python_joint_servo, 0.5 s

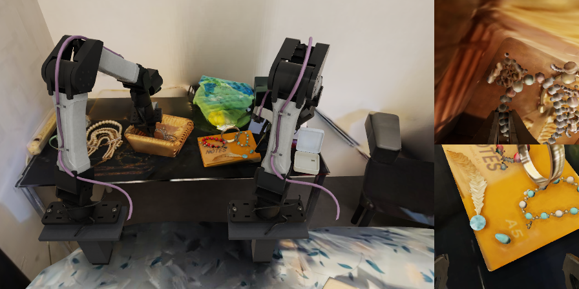R joints -27 98 51 -54 -39 -104, 254 -260 76, 16 62 -77, 96 -28 -2, 85. L joints -21 111 70 -43 0 -25, 340 119 41, 9 -4 -100, 7 -100 5, 7. Camera -490 -121 713, 75 1 -66, 0 -100 -1
right.servo_j([-0.471, 1.709, 0.897, -0.935, -0.676, -1.811])
right.gripper.move(0.085)
left.servo_j([-0.370, 1.942, 1.228, -0.757, 0.004, -0.440])
left.gripper.move(0.007)

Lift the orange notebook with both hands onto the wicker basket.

right.gripper.move(0.086)
left.servo_j([-0.380, 1.949, 1.184, -0.716, -0.002, -0.449])
left.gripper.move(0.020)
